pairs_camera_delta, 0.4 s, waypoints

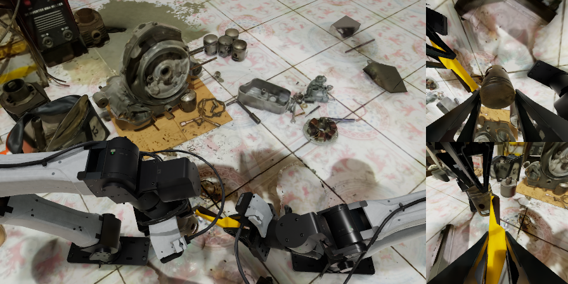R 42 183 666, -82 -2 57, 40 -73 56, 27. L -80 164 645, 25 50 83, -90 43 1, 57. Camera 801, 0 -58 -81

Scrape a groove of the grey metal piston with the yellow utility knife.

R: position x=+0 y=+0 z=+0 rotation rx=+0.0 ry=+0.0 rz=+0.1 grip=-27 | L: position x=+2 y=+0 z=+0 rotation rx=-3.8 ry=-5.6 rz=-10.5 grip=-41
